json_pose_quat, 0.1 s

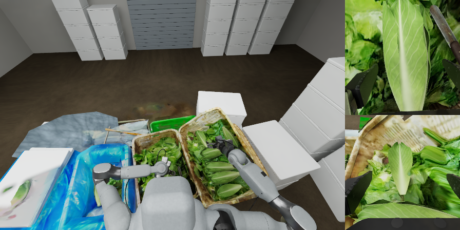R 544 -335 636, 78 21 -59, 26 -97 1, 100. L 394 17 393, 23 -13 -96, -28 -96 6, 86. Camera -78 -18 1616, 68 -1 -73, -4 -100 -2
{"right": {"position": [0.544, -0.335, 0.636], "rotation": [0.056, -0.884, -0.118, -0.449], "gripper": 0.100}, "left": {"position": [0.394, 0.017, 0.393], "rotation": [0.051, 0.981, -0.138, 0.127], "gripper": 0.086}}

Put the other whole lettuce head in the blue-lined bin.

{"left": {"position": [0.399, 0.016, 0.374], "rotation": [0.055, 0.980, -0.142, 0.128]}}
